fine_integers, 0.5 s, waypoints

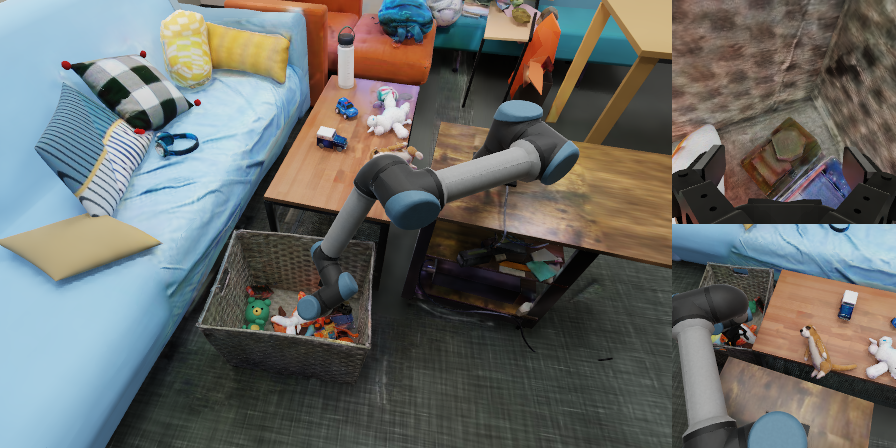R 425 373 -345, -16 -58 -80, -97 22 4, 85. Camera 246 1010 880, 18 -63 -76, -96 -28 0
42471,37253,-34512,16145,-20035,4977,8492

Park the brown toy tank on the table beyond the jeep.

41754,36622,-34842,16117,-19775,5129,8500
